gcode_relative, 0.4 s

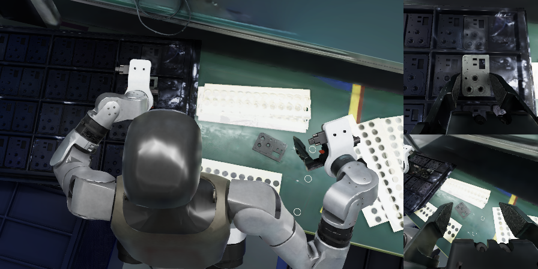R 169 -279 184, 75 32 -58, 37 -93 -4, 82. L 316 99 31, 56 -2 -83, -3 -100 0, 49. Camera -133 -55 1151, 29 1 -96, 4 -100 0

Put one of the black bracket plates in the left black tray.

T1 G91 G1 X0.4 Y0.5 Z-1.6 A-0.4 B0.4 C2.1 S82.2
T2 G91 G1 X0.0 Y0.1 Z-0.3 A0.2 B0.0 C0.1 S62.3
